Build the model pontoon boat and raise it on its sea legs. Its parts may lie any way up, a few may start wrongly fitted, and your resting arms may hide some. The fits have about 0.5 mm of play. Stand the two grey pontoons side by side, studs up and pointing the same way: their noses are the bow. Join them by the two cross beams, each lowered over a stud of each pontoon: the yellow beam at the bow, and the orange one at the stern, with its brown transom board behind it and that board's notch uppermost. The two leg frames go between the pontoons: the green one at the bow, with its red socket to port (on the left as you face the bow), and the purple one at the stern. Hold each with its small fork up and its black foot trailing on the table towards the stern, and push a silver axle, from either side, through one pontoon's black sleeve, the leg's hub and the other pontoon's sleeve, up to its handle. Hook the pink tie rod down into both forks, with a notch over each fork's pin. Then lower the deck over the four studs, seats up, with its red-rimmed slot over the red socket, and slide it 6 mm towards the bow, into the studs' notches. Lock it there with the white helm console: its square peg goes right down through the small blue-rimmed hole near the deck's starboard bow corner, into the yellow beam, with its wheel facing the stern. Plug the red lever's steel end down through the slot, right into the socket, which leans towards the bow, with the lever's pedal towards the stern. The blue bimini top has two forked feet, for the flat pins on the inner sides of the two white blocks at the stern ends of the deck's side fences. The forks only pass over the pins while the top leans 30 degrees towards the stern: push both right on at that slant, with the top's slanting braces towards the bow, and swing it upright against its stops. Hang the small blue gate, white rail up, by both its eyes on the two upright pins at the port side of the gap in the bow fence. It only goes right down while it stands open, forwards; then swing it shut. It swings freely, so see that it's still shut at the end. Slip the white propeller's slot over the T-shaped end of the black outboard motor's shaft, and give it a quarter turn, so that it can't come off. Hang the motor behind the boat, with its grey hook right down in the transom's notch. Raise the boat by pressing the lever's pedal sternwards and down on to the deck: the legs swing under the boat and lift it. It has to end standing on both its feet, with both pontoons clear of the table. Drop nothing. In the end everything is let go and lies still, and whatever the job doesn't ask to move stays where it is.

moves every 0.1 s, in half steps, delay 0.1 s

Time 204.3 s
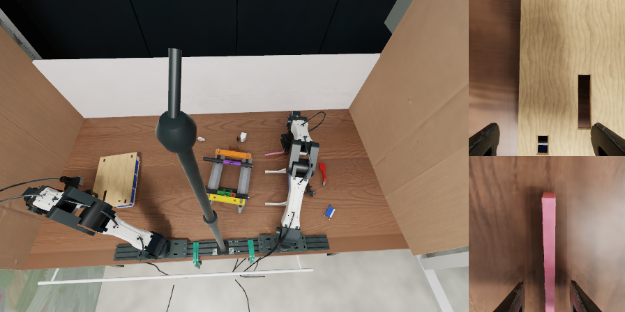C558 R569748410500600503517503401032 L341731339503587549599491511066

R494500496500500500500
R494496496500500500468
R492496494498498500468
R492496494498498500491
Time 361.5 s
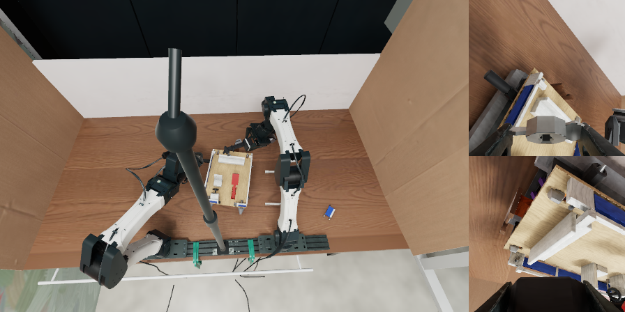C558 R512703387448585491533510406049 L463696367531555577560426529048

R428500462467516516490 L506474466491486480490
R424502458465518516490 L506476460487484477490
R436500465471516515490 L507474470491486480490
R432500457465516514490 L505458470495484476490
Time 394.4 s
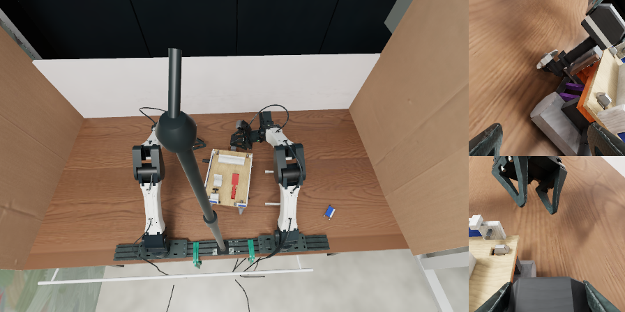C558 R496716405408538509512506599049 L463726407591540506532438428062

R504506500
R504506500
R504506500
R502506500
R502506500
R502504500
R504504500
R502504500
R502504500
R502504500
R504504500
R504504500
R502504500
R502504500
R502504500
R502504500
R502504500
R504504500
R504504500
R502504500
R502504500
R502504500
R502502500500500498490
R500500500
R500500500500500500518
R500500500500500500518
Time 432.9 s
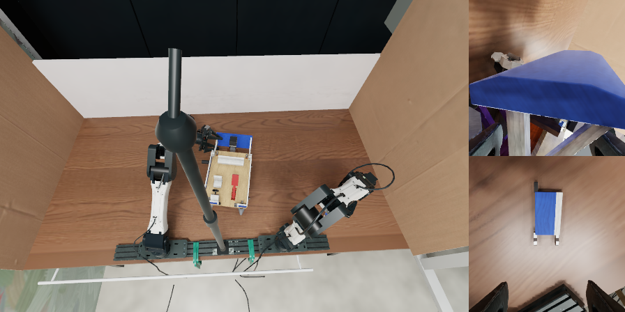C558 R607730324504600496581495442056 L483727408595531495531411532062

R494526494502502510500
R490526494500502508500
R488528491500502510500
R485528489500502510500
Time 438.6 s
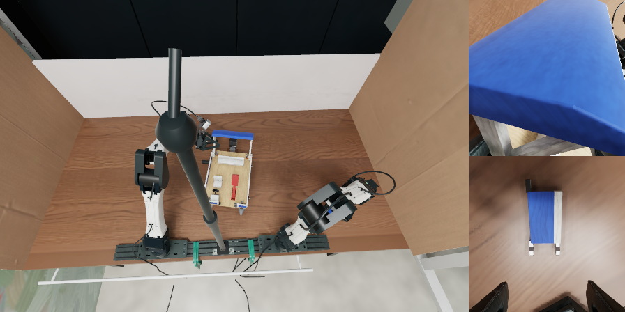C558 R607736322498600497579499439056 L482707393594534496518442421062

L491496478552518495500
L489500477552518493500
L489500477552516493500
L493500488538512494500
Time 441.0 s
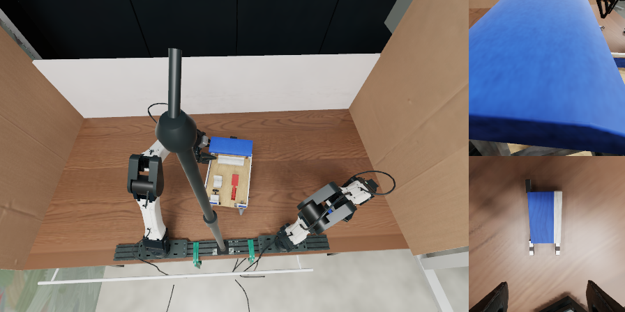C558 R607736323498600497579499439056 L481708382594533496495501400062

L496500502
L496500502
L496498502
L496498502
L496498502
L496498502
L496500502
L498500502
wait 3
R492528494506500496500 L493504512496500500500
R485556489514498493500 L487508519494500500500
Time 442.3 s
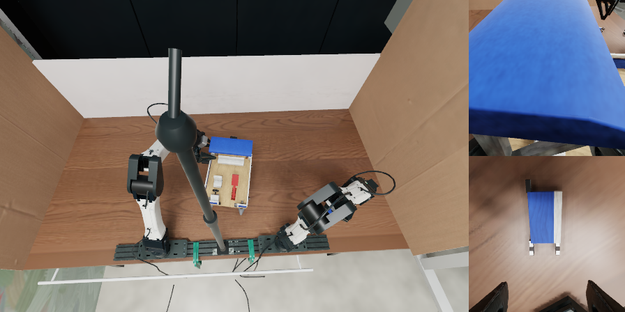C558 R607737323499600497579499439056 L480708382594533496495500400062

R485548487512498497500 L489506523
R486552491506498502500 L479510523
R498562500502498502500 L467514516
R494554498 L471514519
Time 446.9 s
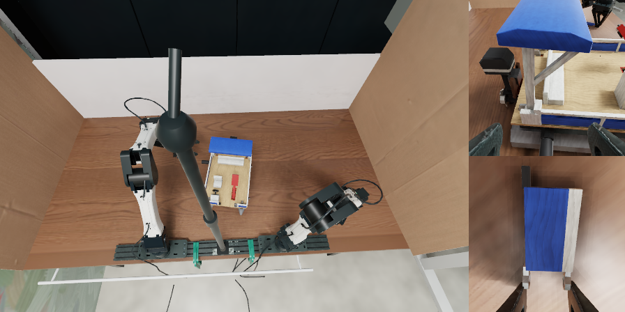C558 R606749323502600503579500439042 L460704385595532496495501400062

R505500512500508502500
R500500502500506502500
R494500496
R492500494
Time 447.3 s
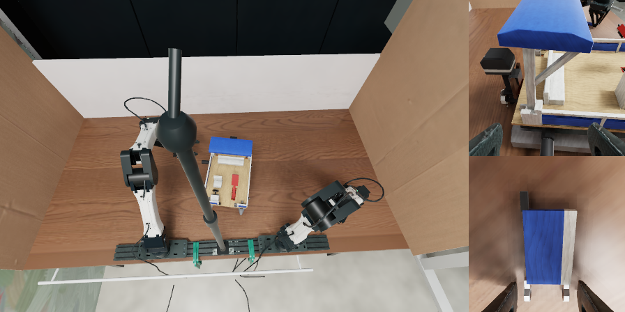C558 R607749324503600503577500437043 L460704385595532496495501400062

R492500494
R492500494
R492500494
R492500494
R492500494
R494500494
R494500494
R494500496
R494500496
R494500496
R494500496
R494500496
R496500498
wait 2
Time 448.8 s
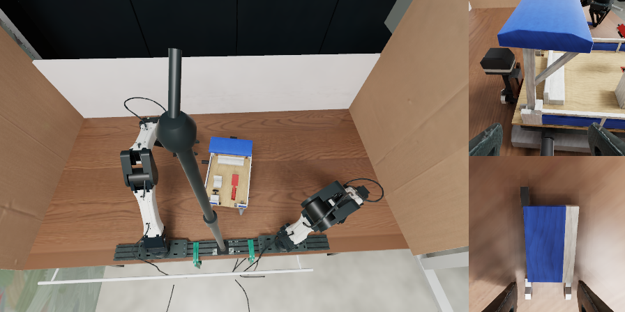C558 R607749324502600503577500436043 L460704385594533496495501400062

hold
R500500498500500500460
R500498498500500498460
R500498500500500500472
R500498500500500500472
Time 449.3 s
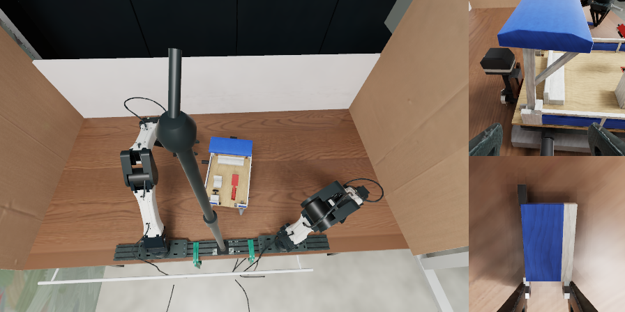C558 R607749324502600503577500436029 L460704385594533496495501400062

R502500500500500500472
hold
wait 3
R502470506500498496490 L509494478494498508463
R503440512500496492490 L516490459487498515463
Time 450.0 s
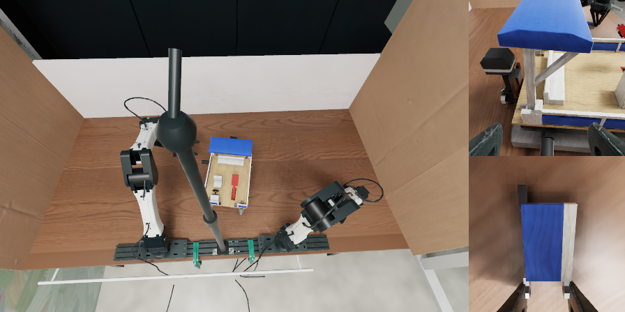C558 R606749323501600503577501436029 L460704385594533496495501400053

R515416523503494486490 L519482437479494519482
R515426531505486480490 L526464421477490525500
R501448526505480482490 L528460411473486529500
R483466517503476486490 L529468405464480532500
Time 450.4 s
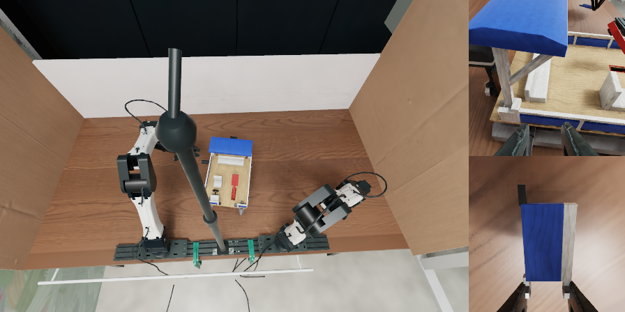C558 R605739326505600504579498439029 L463703377591542496498495400025

R475474513503472488490 L531480405458476532500
R465470516503464484490 L530486411456474532500
R457462522505458480490 L532486417456472532500
R457452530509456478490 L534488420459472530500
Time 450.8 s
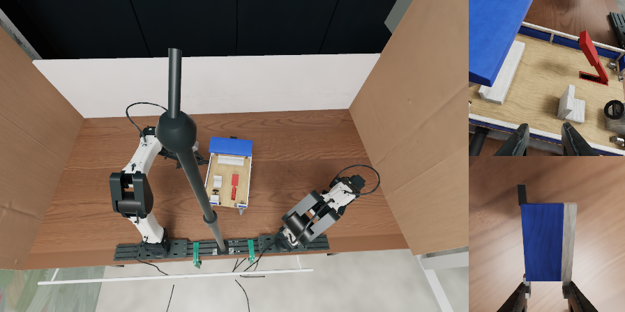C558 R600733328512599509587494451029 L468698364583555496508480402025

R456452534511458479490 L538488420460472530500
R455460530511456479490 L540490418460472530500
R451466524509456478490 L540488420460472532500
R467482512503468486490 L521494445471476523500
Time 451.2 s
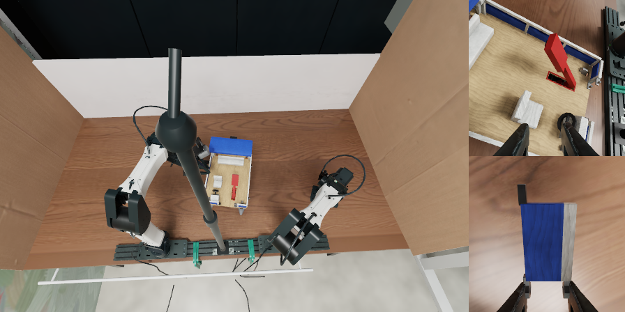C558 R592724334522595521594485471029 L476695351575566492520466408025

R469484511501468486490 L519494447473476523500
R465486512501462484490 L523488439475478525500
R455480516503454480490 L534478422475480527500
R455478518505452478490 L532468423479478527500
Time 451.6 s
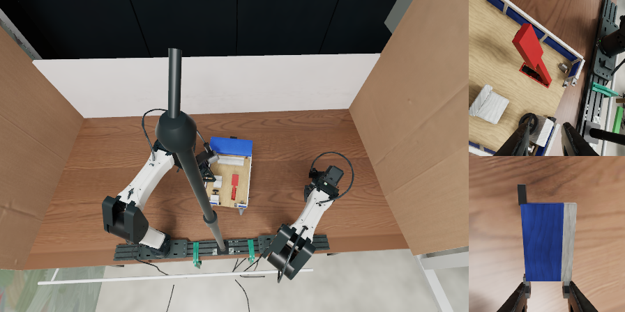C558 R585720337525592530597478488029 L482695342566574486532456416025

R455482514503452478490 L527460429483476527500
R455484514501452478490 L523460429485476527500
R455486514501452476490 L519460429487474525500
R457488514501454476490 L515460429489474525500
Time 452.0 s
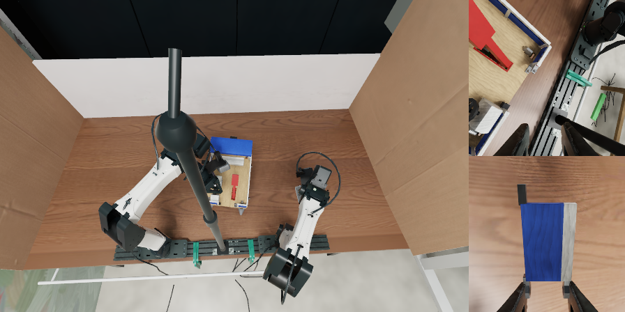C558 R577715340526587541594467511029 L488690328555581479543452423025

R457488512501454476490 L506468456493478518500
R459488512503454476490 L499478482500482510500
R459490510503454476490 L494488500504486504500
R459490512503454476490 L494490498504490500500
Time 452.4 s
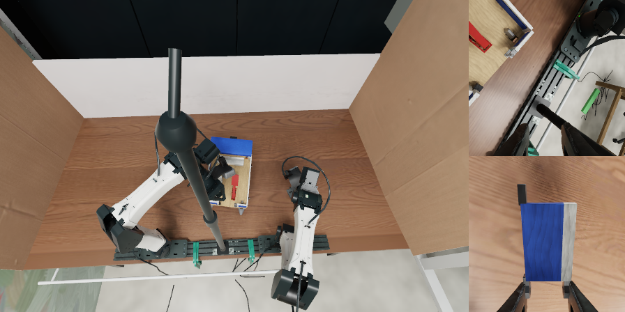C558 R568712342524582552583455532029 L490687321548585479553452430025

R459488514503452476490 L494490498504494498500
R459486514505454474490 L496488496506496498500
R457486512505452474490 L496488496506498498500
R457486512507454474490 L496488496506498498500
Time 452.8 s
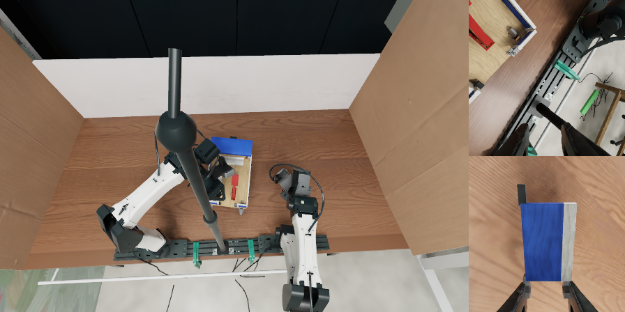C558 R560710343518578560567446550029 L490687321548585479555453431025

R457488510507454474490 L496488496506498498500
R457488510507454474490 L496488496506498498500
R456486508509454472490 L496488496506498496500
R456486508509454472490 L496488496506498496500
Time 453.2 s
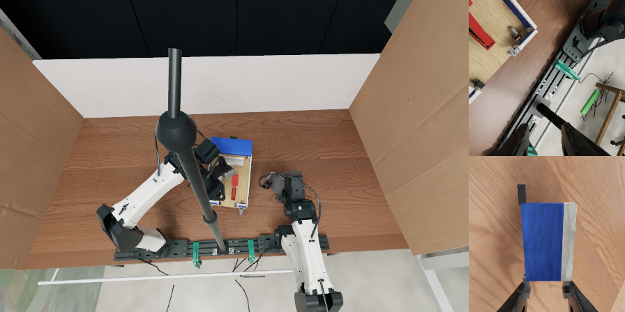C558 R552708344509573567546437562029 L490687321547586479555453431025

R456486506509456474490 L496488496506498496500
R456486506511456475490 L496488496506498496500
R454486504511456475490 L496488496506498496500
R452486500513456475490 L496490496
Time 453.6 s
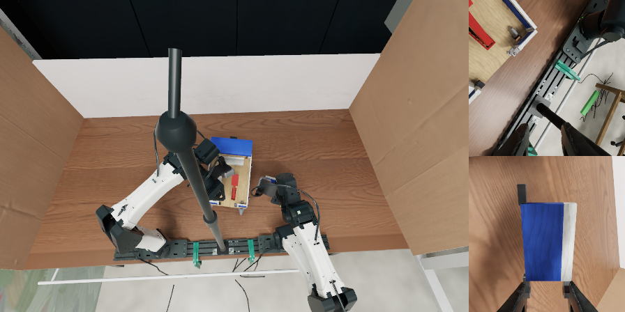C558 R544705344499569573522429567029 L490686321548585480555453431025

R452486498513456473490 L498498498
R452486498515456475490
R454486496515458475490 L500506500
R452486494517458475490 L500506498
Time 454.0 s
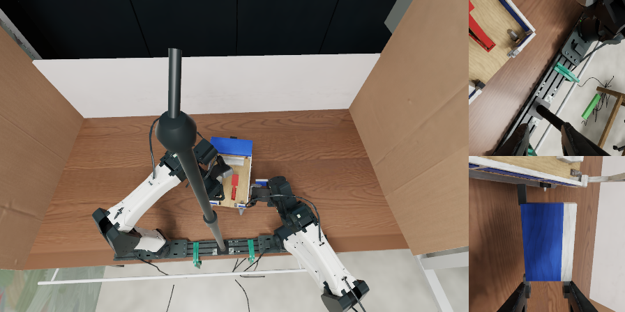C558 R535703343487564575497424565029 L490685321549585482555454430025

R450484492517456475490 L500506498
R452484490519458475490 L498506498
R453484486519458475490 L498506498
R451482484521458477490 L498506498
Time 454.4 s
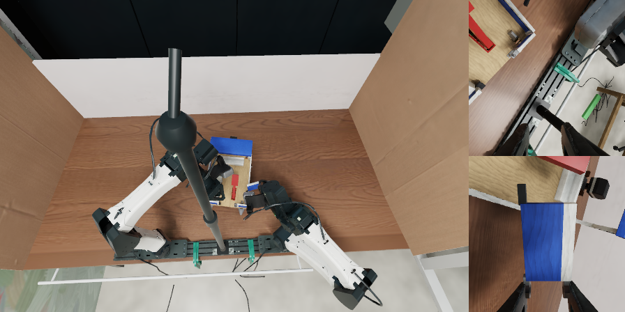C558 R526701340474560576474420554029 L490685321549585482555454430025

R453482482521458477490 L498506498
R453482480523458479490 L498506498
R453482478523458479490 L498506498
R453482474525458479490 L498506498
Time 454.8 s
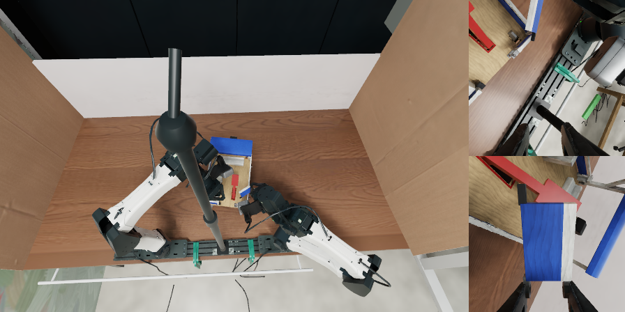C558 R516698335459555573453419535029 L490685321549585482555454430025

R457484474523462481490
R463484478523466483490
R469486482521474487490
R480490491515482489490
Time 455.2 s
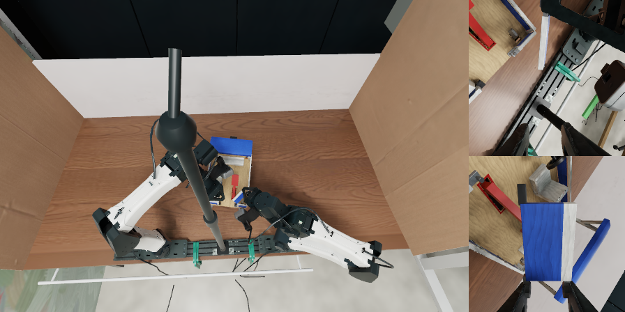C558 R509696330448551568442420515029 L490686321549585482555454430025

R484492493512486491490
R484492495512488493490
R480492493510486492490
R482494493510488492490
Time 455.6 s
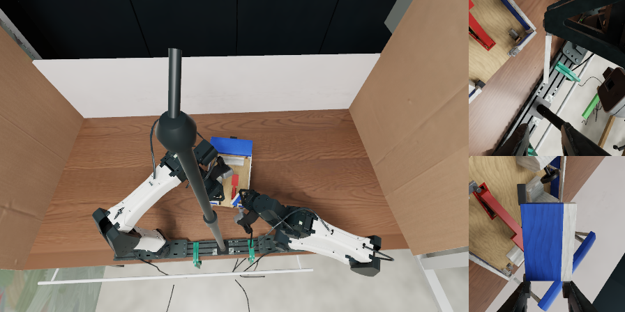C558 R508695329445550566439421508029 L489686321549585482555454430025

R482494493510488492490
R480494491510486492490
R484494495508490492490
R488496497506494494490
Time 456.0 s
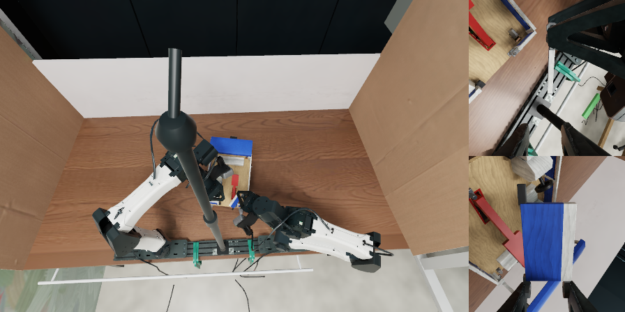C558 R506694327441549564437422501029 L489686321549585482555454430025

R490496502504496496490
R492496504
R492496504
R492498502
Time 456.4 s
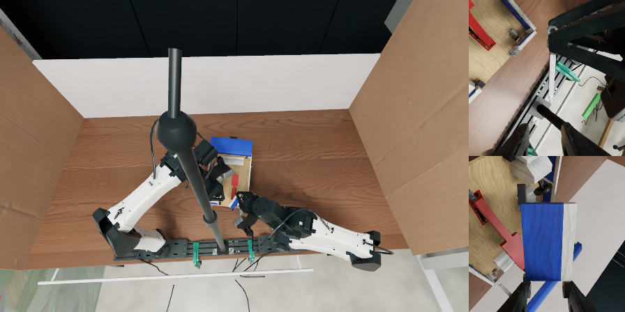C558 R505694326440549564436423499029 L489686321549585482555454430025

R492498502
R492498502
R492498502
R492498504
R492498504
R492498504
R492498502
R492498502
R492498502
R494498504
R494498504
R492498502
R492498502
R492498502
R494498504
R494498504
R492498502
R492498502
R492498502
R494498504
R496500502 L514522495500500502500
R498500500 L527544489
L531560485496500508500
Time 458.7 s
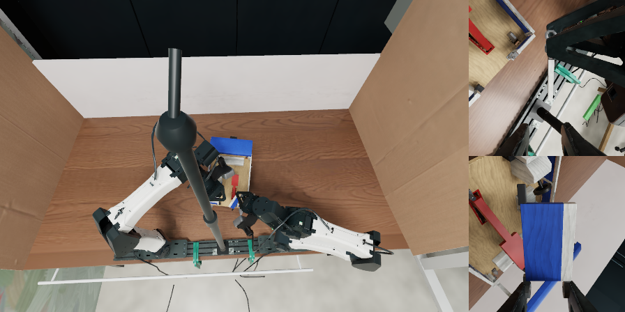C558 R505694326440548564436423498029 L492688320550585483554454429025

L525560487493498512500
L520550493494496510500
L518548497494496510500
L516546499494496508500
